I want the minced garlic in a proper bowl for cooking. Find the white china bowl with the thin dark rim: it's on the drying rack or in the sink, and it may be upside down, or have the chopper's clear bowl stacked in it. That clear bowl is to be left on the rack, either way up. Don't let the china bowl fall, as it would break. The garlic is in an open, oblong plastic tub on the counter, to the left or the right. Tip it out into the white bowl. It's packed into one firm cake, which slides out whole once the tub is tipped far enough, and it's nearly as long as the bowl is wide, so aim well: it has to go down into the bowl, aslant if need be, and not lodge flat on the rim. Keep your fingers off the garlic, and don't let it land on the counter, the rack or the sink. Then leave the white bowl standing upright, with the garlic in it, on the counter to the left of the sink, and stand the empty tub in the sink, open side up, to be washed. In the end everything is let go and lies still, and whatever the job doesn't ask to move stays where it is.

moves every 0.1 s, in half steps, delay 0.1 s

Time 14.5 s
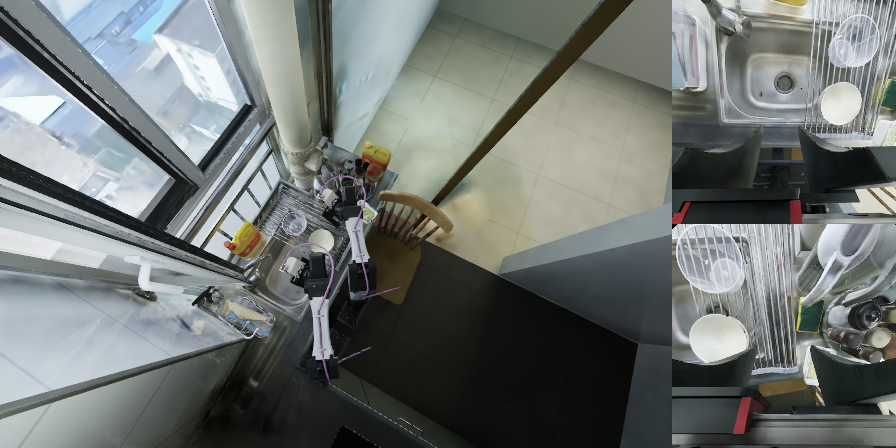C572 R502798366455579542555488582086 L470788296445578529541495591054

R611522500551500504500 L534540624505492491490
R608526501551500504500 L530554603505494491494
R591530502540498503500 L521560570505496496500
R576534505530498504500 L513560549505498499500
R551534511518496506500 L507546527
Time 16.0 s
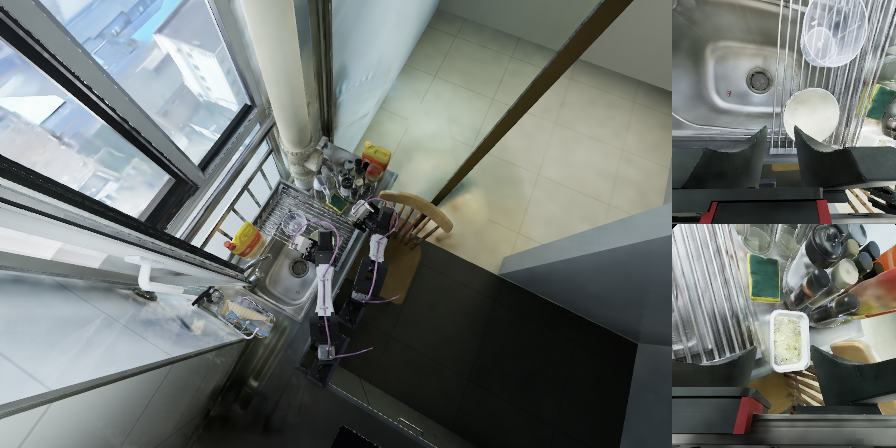C572 R534816369457558569564466569086 L477806319449581529537491592042

R505486512505498499500 L497504501
R503488511
R503492506
hold
hold
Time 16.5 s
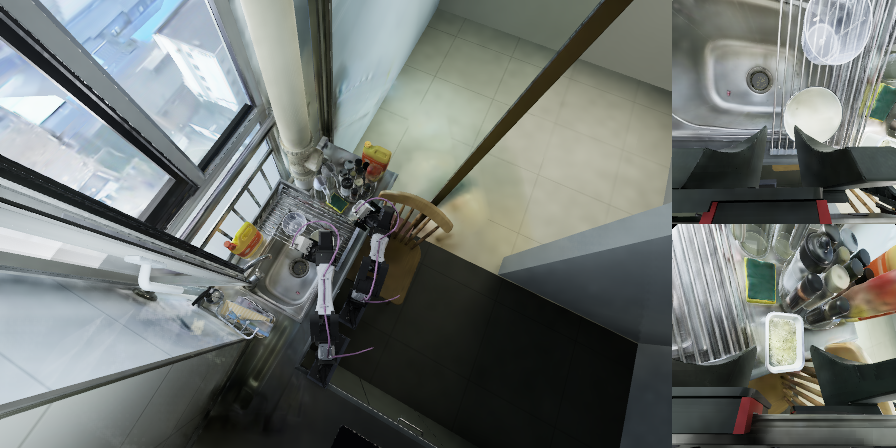C572 R534814371456556570563464569086 L477807319449581528538491592042

hold
R502502504 L499502502
R504506505 L498506503500498504500
R506514506499500502500 L499516509496498511494
R506518506495500504500 L500526512494498515494
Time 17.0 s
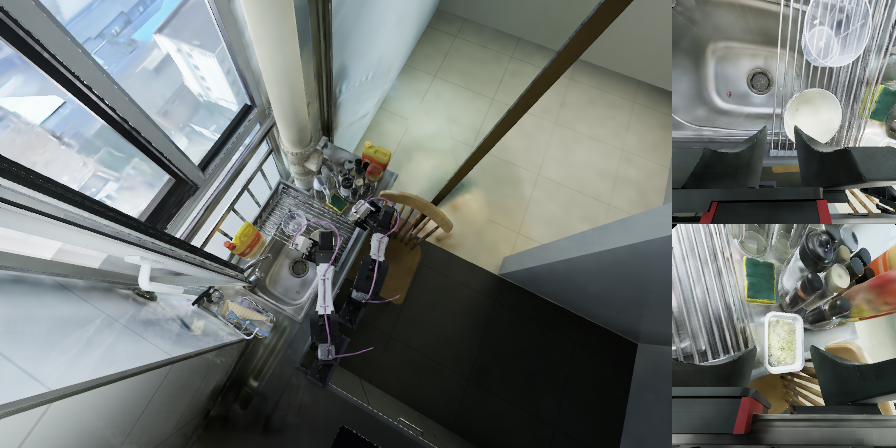C572 R535815371456557570563464569086 L476807319447580528537492593041

R506524506494500506500 L503534515495500513493
R503526506493498508500 L502532520499500509500
R504524505490498508500 L497524517501500505500
R505518507492498509500 L495526509
R507512508492500509500 L495524501
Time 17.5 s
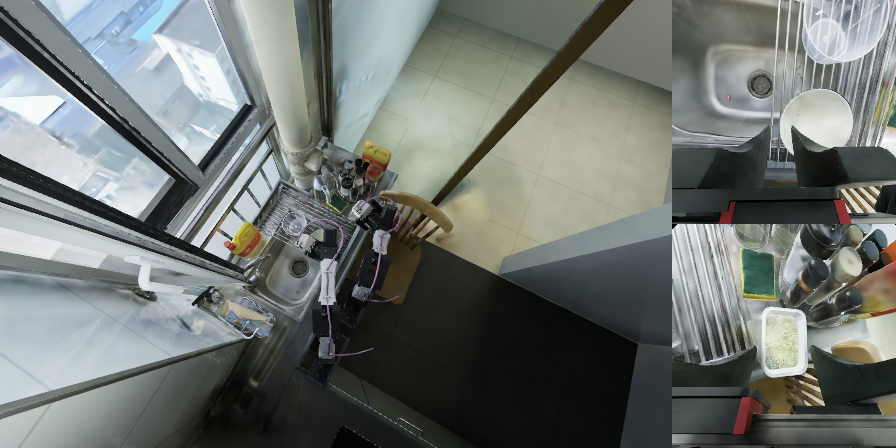C572 R536820373454558567564470570086 L477815322443578526538497593033

R507512508492500509500 L494522499
R505514507488500512500 L494514499499500502479
R504514505485498514500 L496508500499500502479
R501518503480498518500 L497504498499500502476
R501520503481500521500 L497502498499500502487
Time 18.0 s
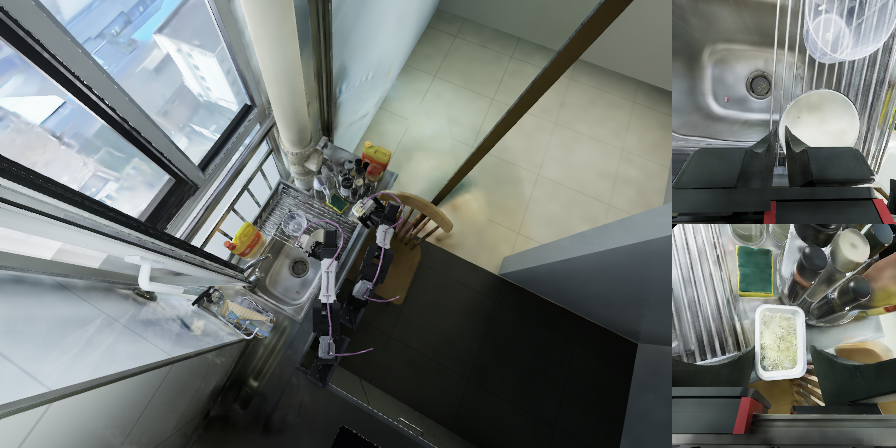C572 R538822375449560562566480573086 L477818323442577526538497593009

R497524501481500521500 L497504498497500501494
R496526495478500522500 L497504498498500499494
R496522495481502517500 L497494498498500499494
R496514495488502512500 L499486497
R494506494493502508500 L500456500
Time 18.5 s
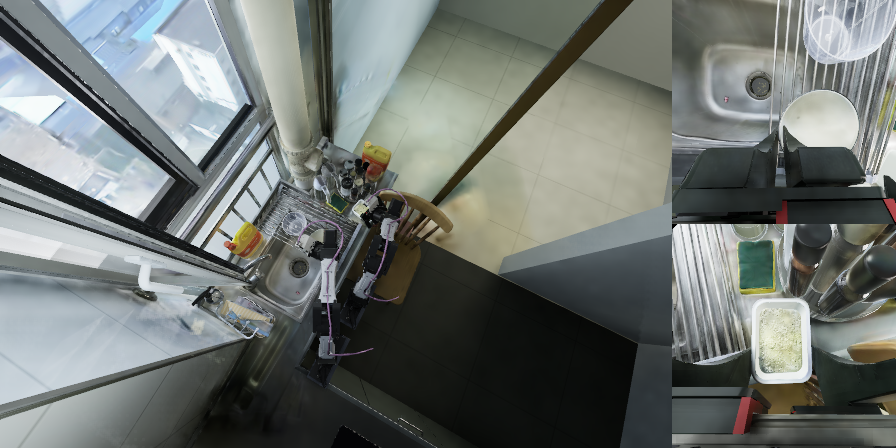C572 R539827375443561555567496574086 L477818323442577526537497593006

R494504494493502508500 L499426502
R494504494494502506470 L500398507
R494504494494502506470 L502380520510502499495
R497504494493502505476 L502382532517502498495
R497504494494502503475 L502396529517502498495
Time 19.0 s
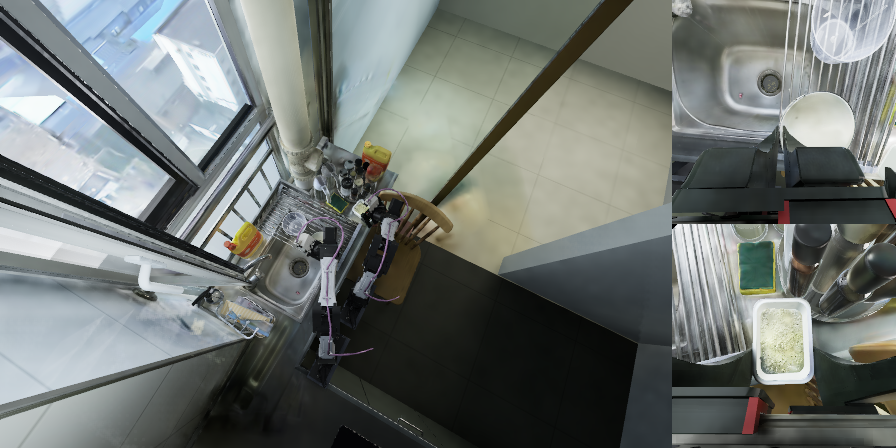C572 R538827375442561554567498574082 L477808320442579520537504593005

R496496495495502504475 L502426520514502499495
R496490495 L502444517512502500495
R498466496 L500454516512500500495
R499442497 L500456516512500500495
R498408499502500497490 L500460516512500500495
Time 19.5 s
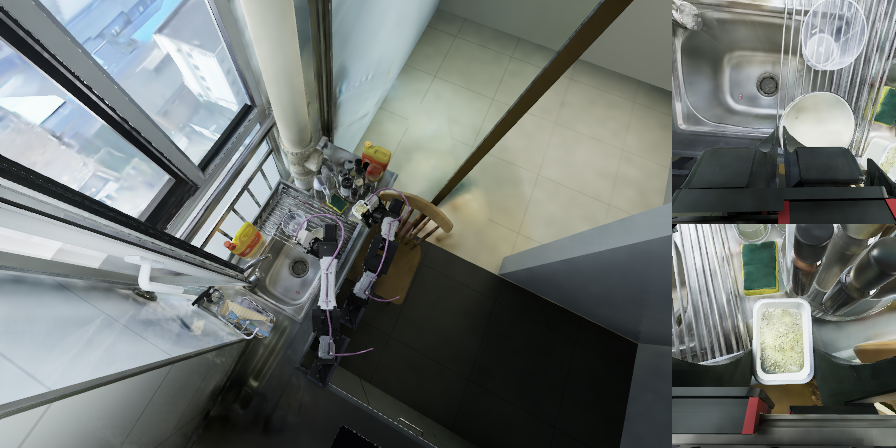C572 R538826374440562551567504574082 L477801321442578521537502593005

R500376504508500493490 L498462515510500499495
R485360494510496483490 L498462515512500500495
R468360479510492476490 L499468513510500499495
R449388461503490474490 L501478505507502500495
R438412455502486473490 L501482505
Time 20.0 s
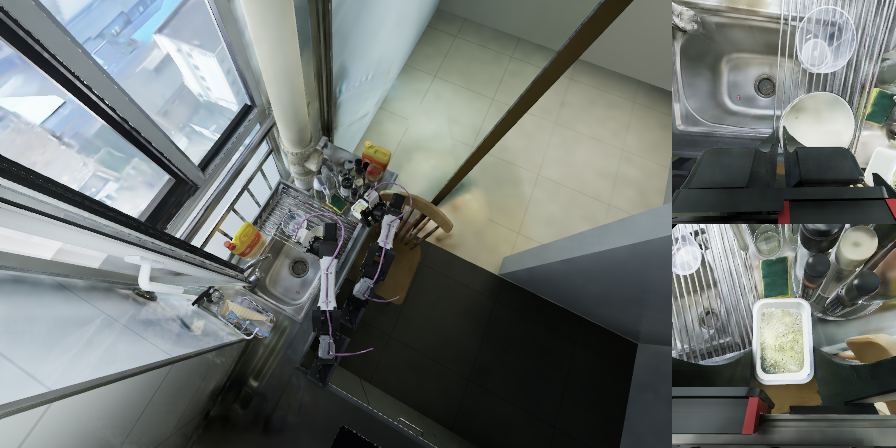C572 R535810368442567546567508574082 L477798322442578524537500593005

R445436459501488478490 L501486503
R452448463503490483490 L501486503
R472464477504494489490 L502488501
R484476484504496493490 L502488501
R493484489503498495490 L501488498
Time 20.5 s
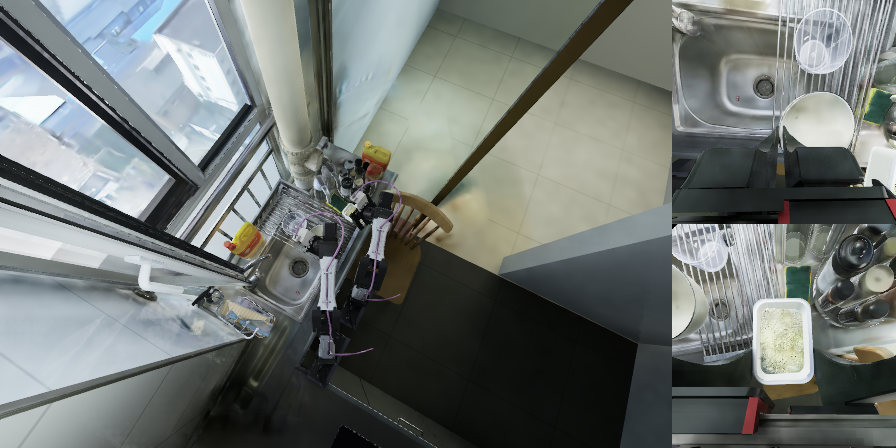C572 R525801362445573540562503579082 L477798323442578524538499592005

R492486490505498496490 L499490497
R492484490505498496490 L499492497
R491484492505498496490 L501496498
R491486492 L501502498
R492494493 L501506498
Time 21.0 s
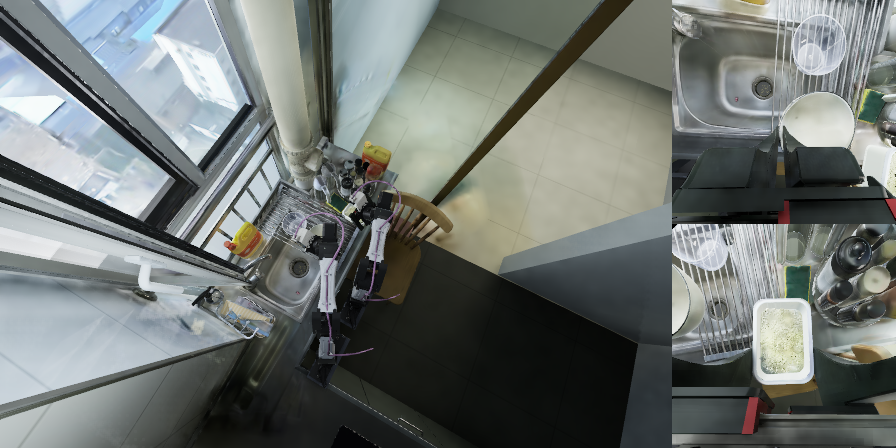C572 R525799361446574541562501579082 L477796323442577526538497592005

R497502494 L501506498
R500506496 L501506498
R499504497 L501506498
L501506498
L501506498
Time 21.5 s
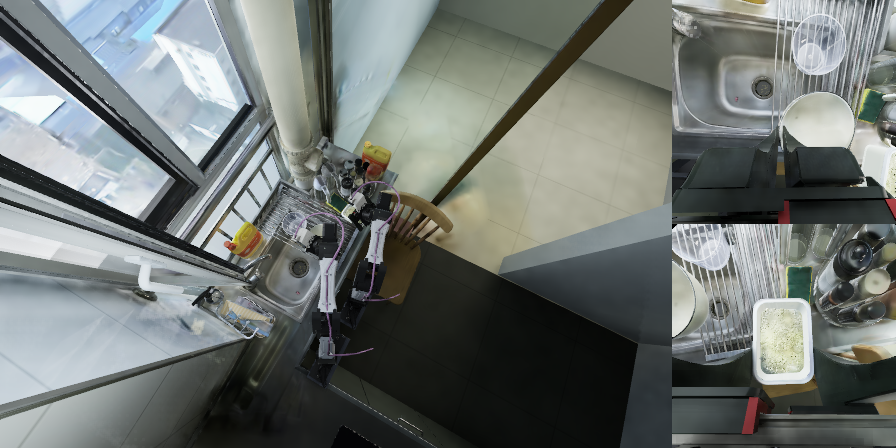C572 R524799360447574541561501579082 L477796323442577526538497592005

L499506497
L499506497
L499506497
L501506498
L501506498
L499504497
L498504499
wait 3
L498502492
L496502484
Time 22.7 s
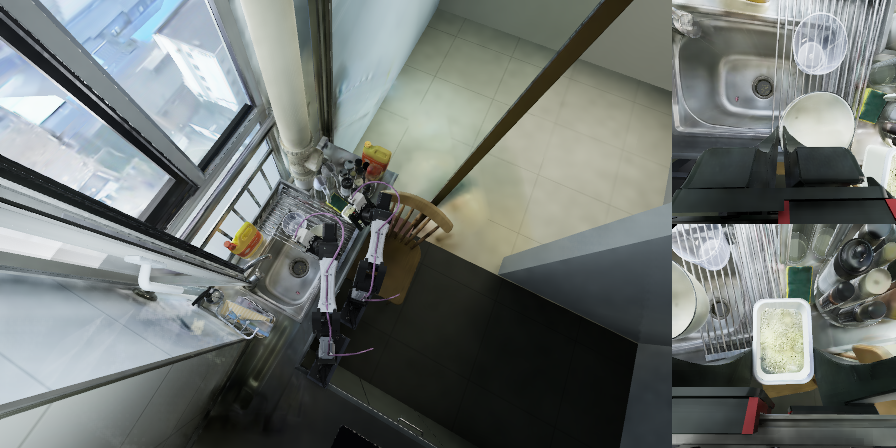C572 R524799360447574541561501579082 L477796323442577526538498592005

L488500453499502497495
L480488431504504498495
L466478395505506496495
L454476376506508497495
L451486362504508498495
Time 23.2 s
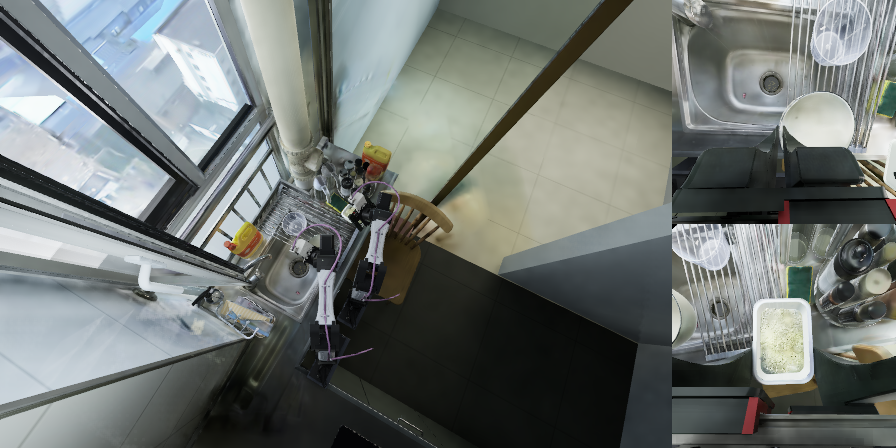C572 R524799360447574541561501579082 L475798309444578527540497592005

L453494359501510498495
L457502359499512497495
L459506360499514495495
L462508362500516496495
L465508366501520494495
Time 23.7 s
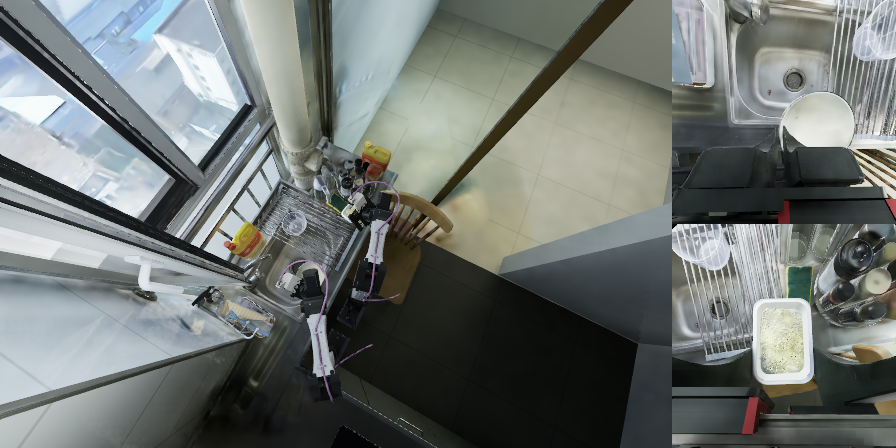C572 R524799360447574541561501579082 L464797277446578531542493590005

L469516371501524494495
L473522375501528491495
L480534384501532491495
L485540394502536492495
L490544406501538494495
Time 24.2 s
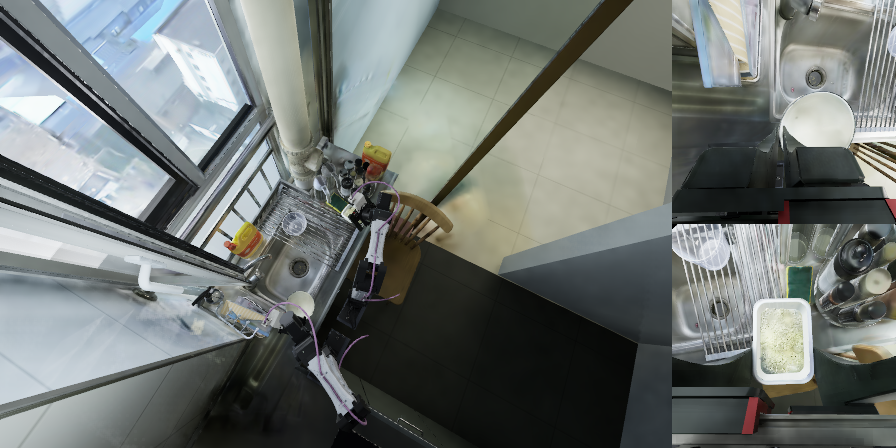C572 R524799360447574541561501579082 L454799246447577535542488590005

L490544418505540496495
L485542426507540500495
L482544427507538500495
L485548443507534500495
L487554455510526499495
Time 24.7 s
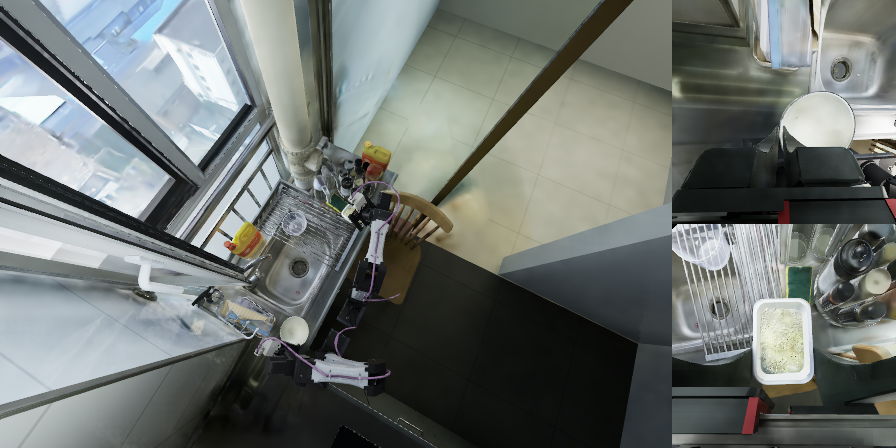C572 R524799360447574541561501579082 L448809222449579534544489589005

L493552477512522500495
L493546492512516500495
L496536507512514500495
L498532511513510498495
L500526512513508498495
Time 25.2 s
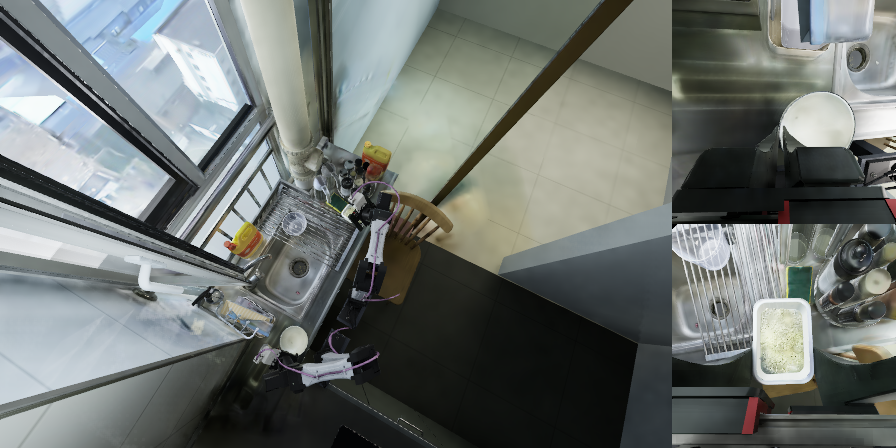C572 R524799360447574541561501579082 L445819214452580536549490587005

L502522513514506496495
L503514515514506496495
L504510516514506496495
L505508515512504495495
L508508514512504495495
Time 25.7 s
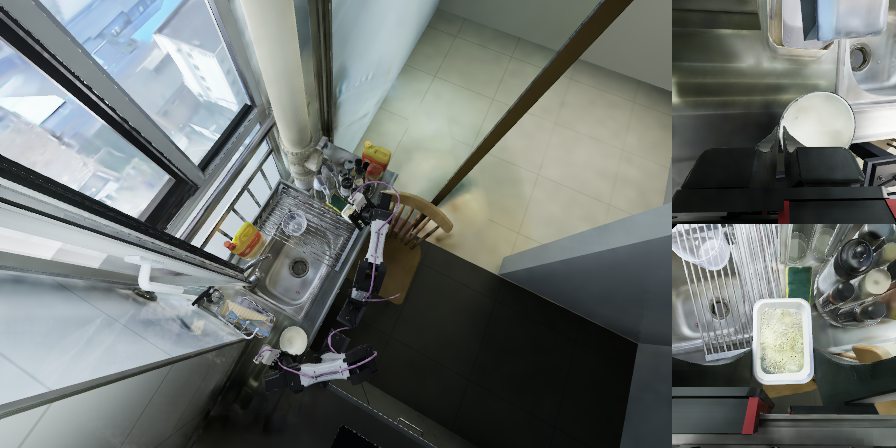C572 R524799360447574541561501579082 L445821214452579538550490586005

L508508514512504495495
L508508514510504494495
L506508513509504496495
L507506511507502495495
L507506508506502497495
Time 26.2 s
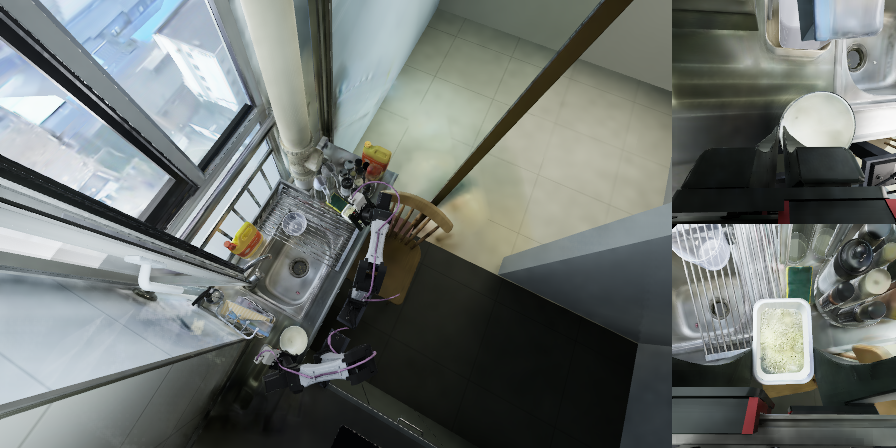C572 R524799360447574541561501579082 L445821214452578540551487585005

L504506505
L505504503
L503504502
L504504500
L504504500
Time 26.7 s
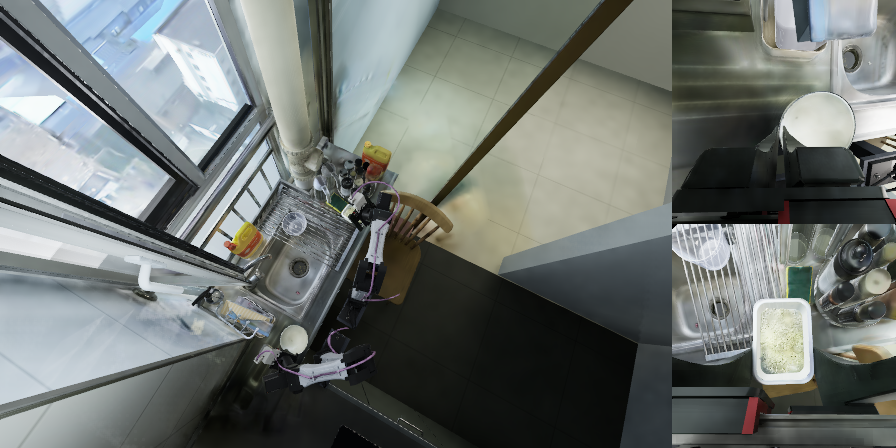C572 R524799360447574541561501579082 L445822215453578542552485584005

R496498491498504499490 L503504499499500497514
R493496484495508497490 L503504499
R479488457486522487490 L503504499499500497517
R467484437480534479490 L497496498499500502507
R451478409475544476490 L499480495498500503515
R448478395473550475490 L502468492498502503512
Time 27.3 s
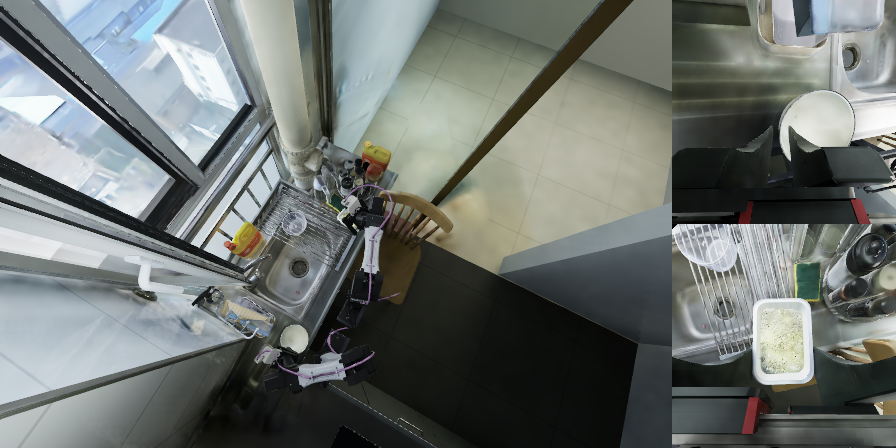C572 R517796353453578541567500575082 L446823216456579543551483584026

R442488381468552475490 L505442475489494496511
R443494379467554476490 L497414457478488494505
R445500380467556476490 L497404442465478484509
R446500383469556477490 L502410437455470474507
R445502384471556478490 L507420437453464466511
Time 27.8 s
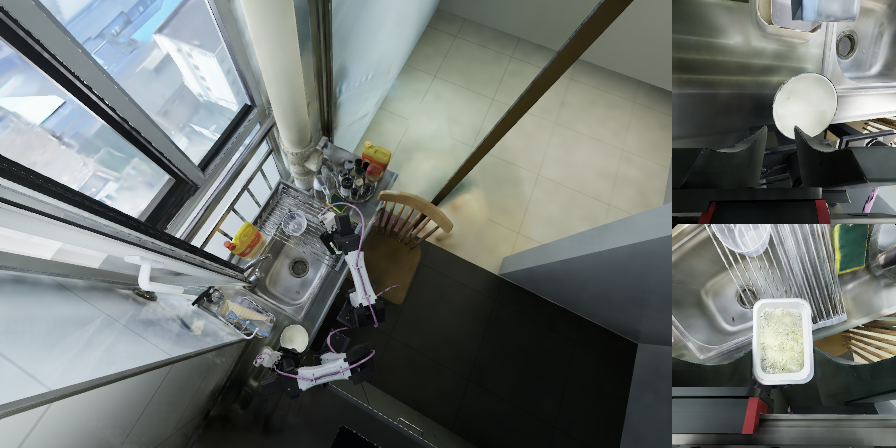C572 R498791326471590532579504561082 L452812212466587535544482588044

R440500389473556479490 L508426438450462462508
R435492393475556479490 L502428429454454464513
R428482398479556481490 L493426422455450469509
R421480401482554483490 L475434409464442482514
R420484395482552483490 L461438401472436493510
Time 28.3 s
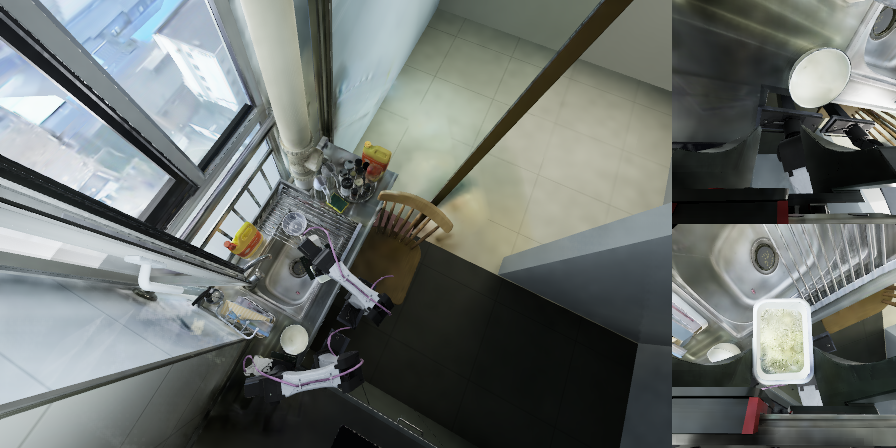C572 R483791296488599512589505546082 L455799202491599509520492598064

R424488388484548484490 L450448387479430504513
R425492382485544486490 L445454384483430509508
R435496374484538488490 L448460391486434513510
R441498366484534488490 L447464397488440516506
R447500360484530488490 L457470415488452516505
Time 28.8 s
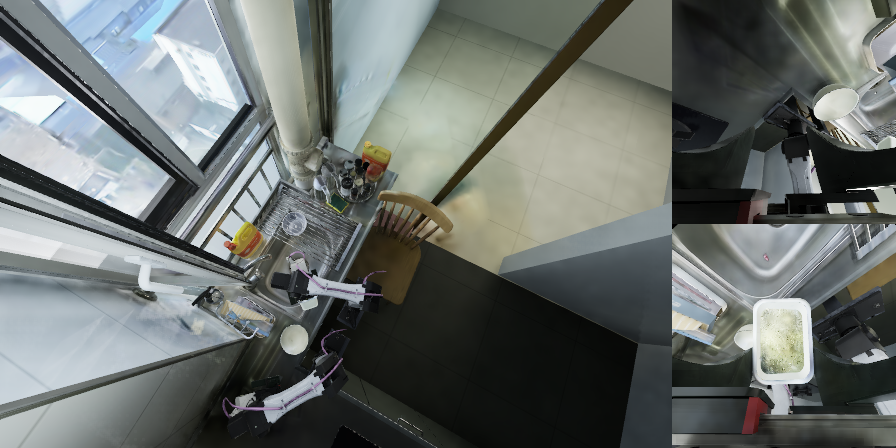C572 R469790268499600499595501531082 L447792182490599498476499597083

R449502357484528488490 L466474431488462512500
R452504356484526488490 L478478455490476508500
R452504356484526488490 L481480466489484507500
R448506354483524490490 L485482475490488506500
R448508354481522489490 L485482478490492506500
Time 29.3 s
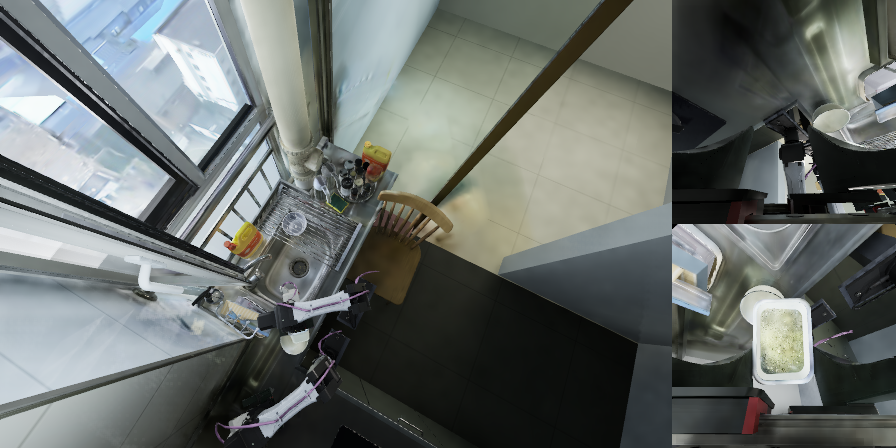C572 R462791236506599486597498524082 L443790174487599495459500591086

R457516380474520489490 L487484479491492504500
R465524405468518488490 L489484480491494504500
R475530451472516488490 L489484480491494504500
R490546481480512486490 L490484481491494504500
R499544497492508486490 L493488484493494505500
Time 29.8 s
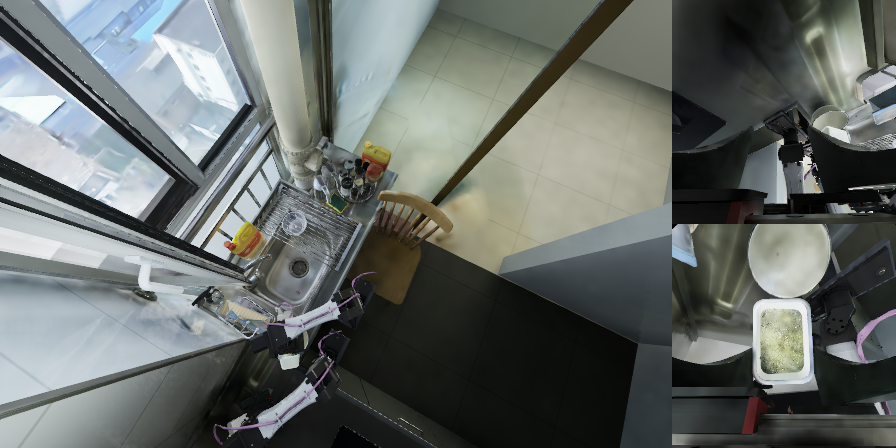C572 R455794215504594466599501516082 L442789173486599494458500591086

R499528506497506489490 L497494489495496501500
R495516509501506491490 L500496493
R493514508501504494490 L499498497
R493516508503504495490
R494516510503504495490
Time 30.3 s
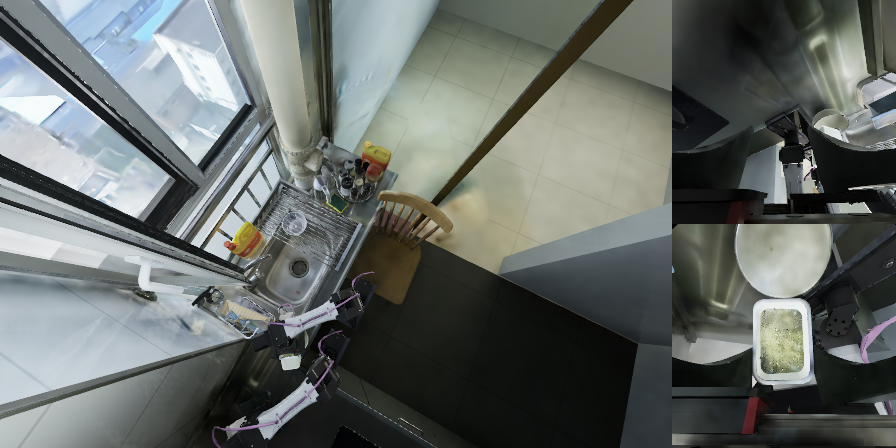C572 R456797214507592462599498514082 L441788171485598490456502590086

R495516509503502495490
R496516507
R499512502
R501504503
hold
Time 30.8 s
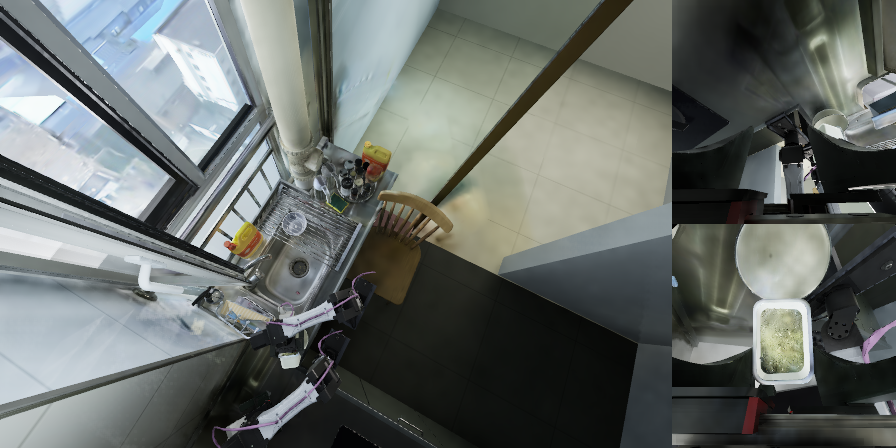C572 R455799215509592463599496512082 L441788171485598490456502590086

hold
R502500501487500499490
R503498502470500499490
R504500509457504498490
R506490513448506502490
R508478514444508504490
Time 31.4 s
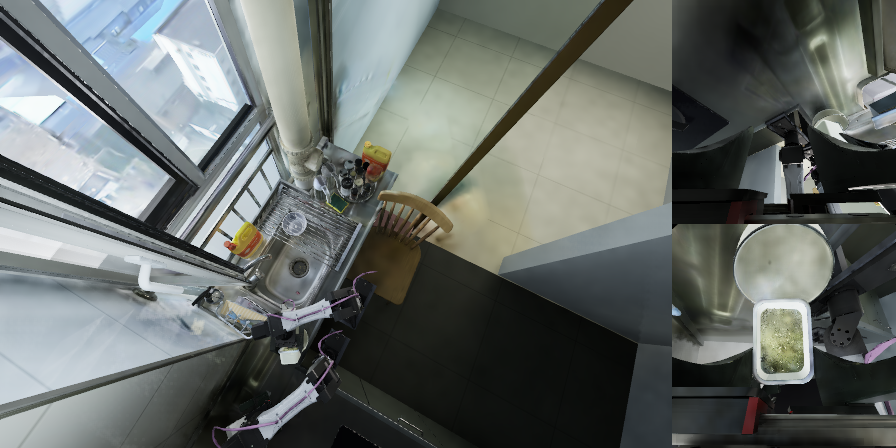C572 R454803218509587452600494508082 L441788171485598490456502590086

R509470512440508507490
R509468508437508509490
R508468507434510510490
R510476503436508507490
R509480501441504502490
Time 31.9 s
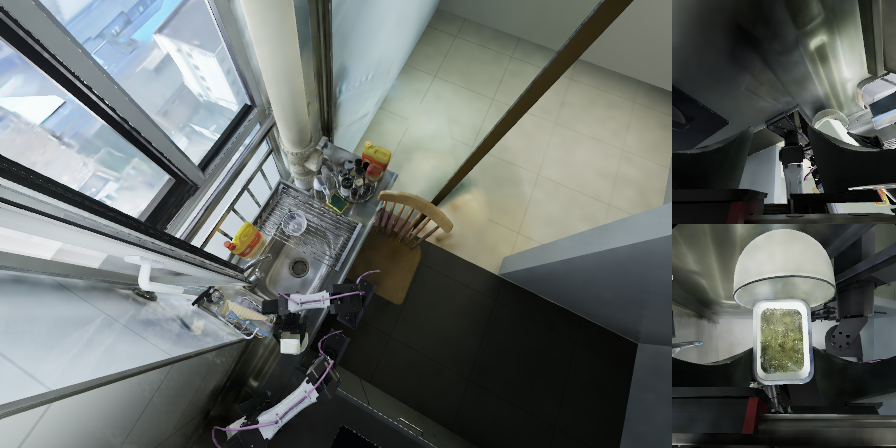C572 R453807223500567425600496497082 L441788171485598490456502590086

R507480495451500504490
R504484493460498505490
R499476490473496507490
R490466489482494511490
R490466489487494511490
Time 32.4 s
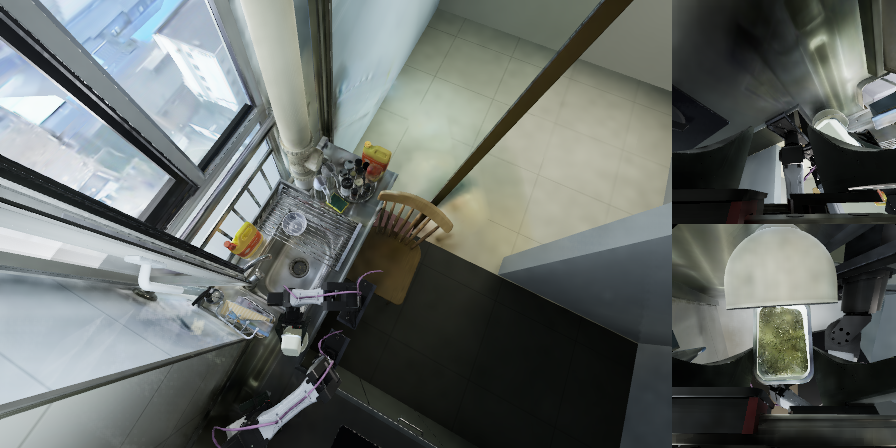C572 R454807224498549413600496495082 L441788171485598490456502590086

R490468489488492512490
R489456491501492514490
R490446489512490516490
R489430487526488515490
R489416482538486515490
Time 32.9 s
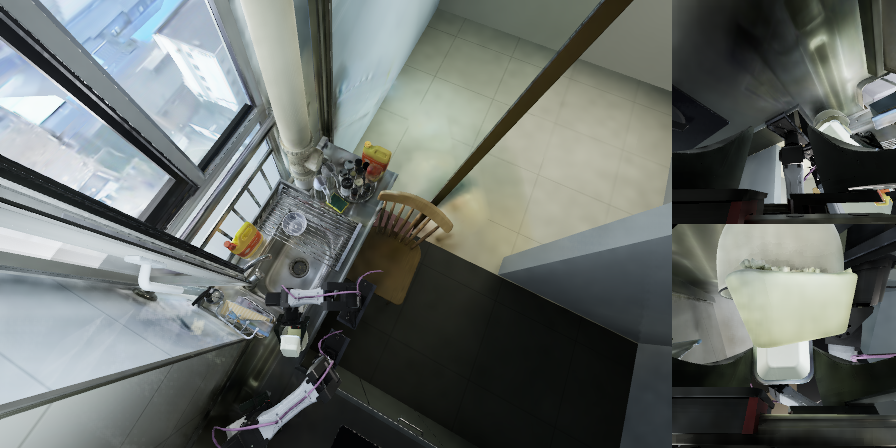C572 R454803223501550413600495498082 L441788171485598490456502590086

R496412479534484513490
R502420480525486508490
R503450488517492507490
R497472494508496510490
R498482496507498508490
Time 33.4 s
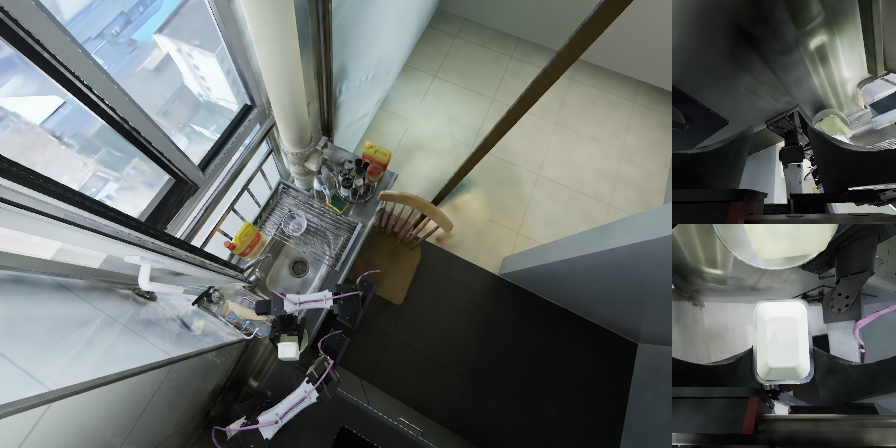C572 R454790220508562422600494505082 L441788171485598490456502590086

R499482495505498507490
R499480495502498508490
R500478493502498508490
R500480496501498505490
R499484497
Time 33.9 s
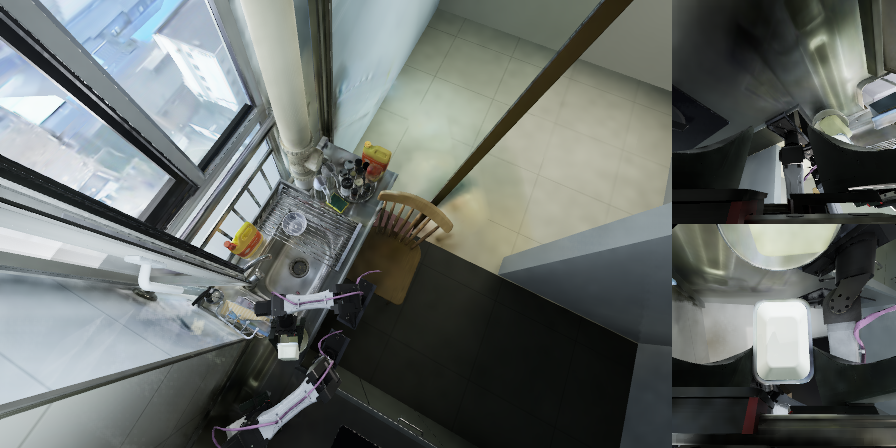C572 R454790220507564423600496506082 L441788171485598490456502590086

R498494499
hold
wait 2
R500500507506500501490
R499502513512500503490
R494500534530498504490
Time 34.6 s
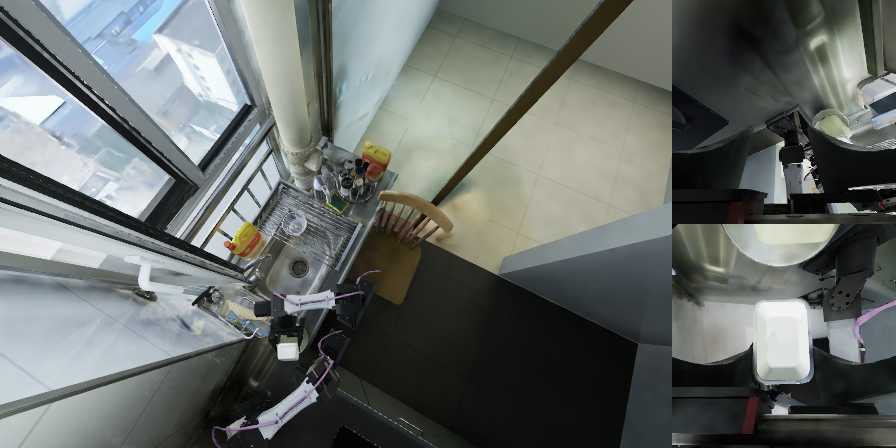C572 R454788220507565425600497506082 L441788171485598490456502590086

R491500551545498506490
R487504574559496509490
R489516593569494508490
R494532610575494507490
R493546623580494505490
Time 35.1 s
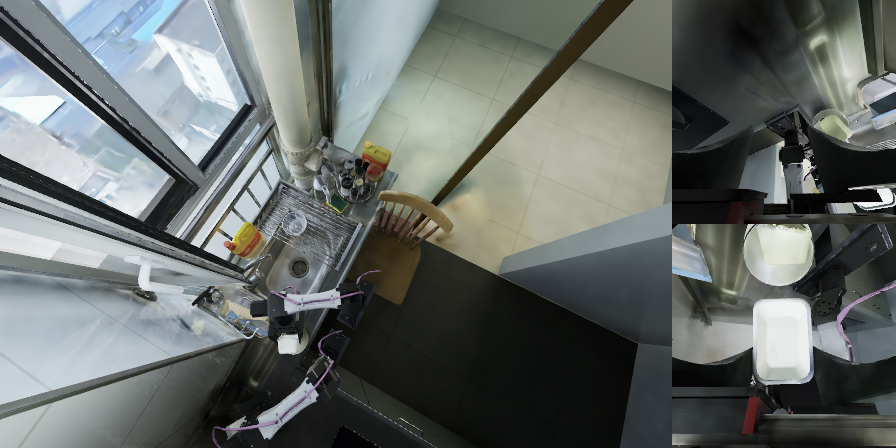C572 R455784230506585447600497507082 L441788171485598490456502590086

R499560633581494503490
R504562639584494503490
R509564644584496503490
R514566647585496501490
R514580647586494499490
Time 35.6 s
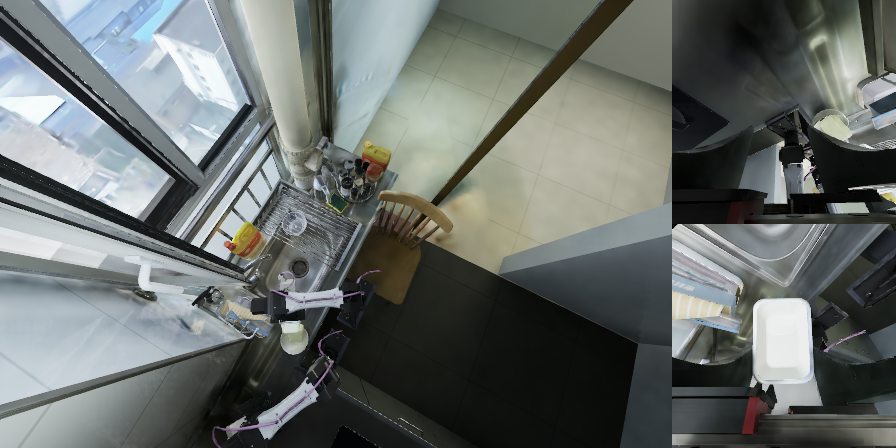C572 R455791251503600491600498508082 L441788171485598490456502590086

R509590647586494499490
R504608639583492497490
R501616633581490496490
R499624625577490494490
R499630620577490492490
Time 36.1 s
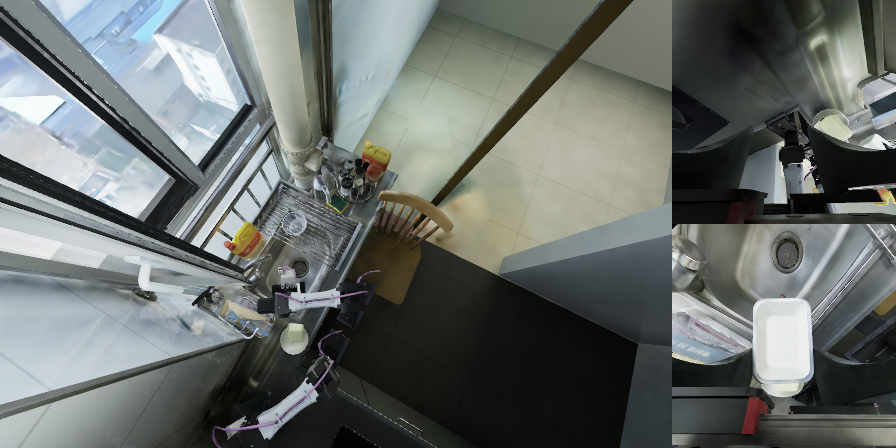C572 R451810272493593536599503510082 L441788171485598490456502590086

R501640614571486486490
R505642610568484479490
R505634607557482478490
R506628605551480476490
R506622601543478474490
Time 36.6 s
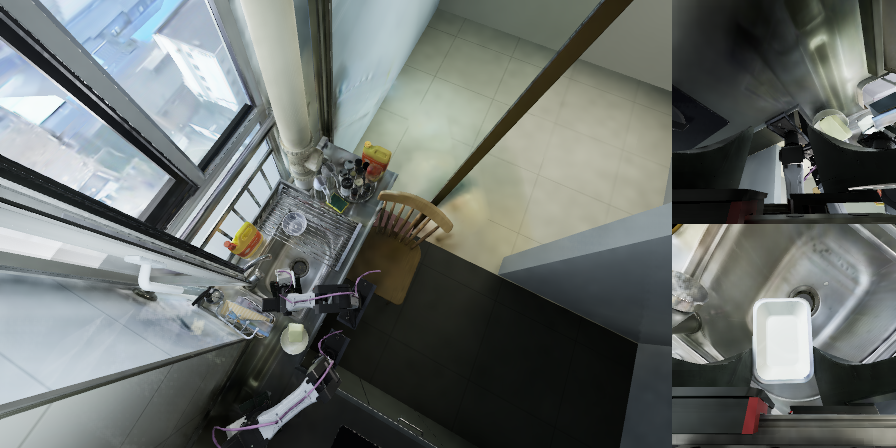C572 R440836288481574564598508520082 L441788171485598490456502590086

R509622596539476469490
R516620588533478468490
R520618581526480467490
R533608566521488468490
R536598553517492471490
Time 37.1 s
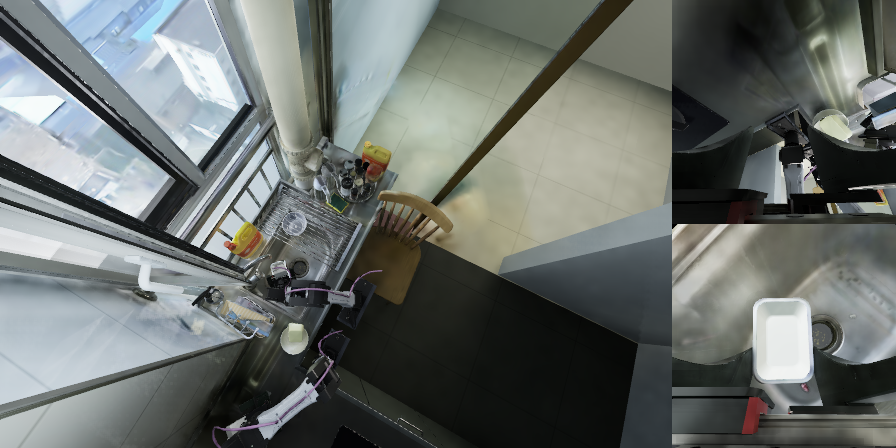C572 R430857303470562573594507533082 L441788171485598490456502590086

R531578539510496478490
R525562533508498482490
R521546528507502488490
R519540523506502490490
R522532518504502489490
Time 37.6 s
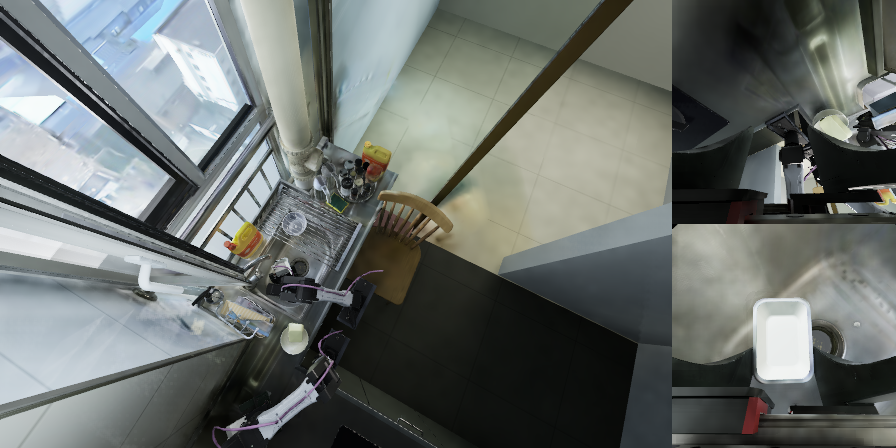C572 R431868308472561574593500536082 L441788171485598490456502590086

R525524517504502489490
R523520516503502490490
R523520516503504490490
R524520514505504491490
R524520514505504491490
